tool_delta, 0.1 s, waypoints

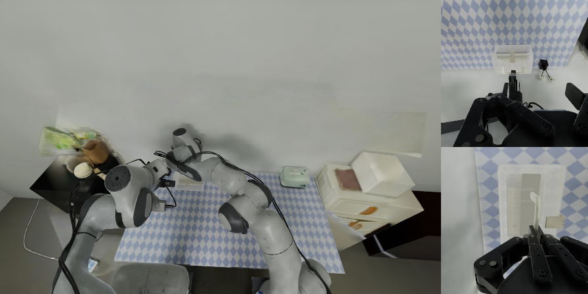R -190 945 651, 0 100 0, -5 0 -100, 6. L -251 707 422, 3 88 48, -100 0 7, 88. Camera 1104, 2 74 68, 100 -2 0

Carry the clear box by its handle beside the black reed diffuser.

R500500500499500500519
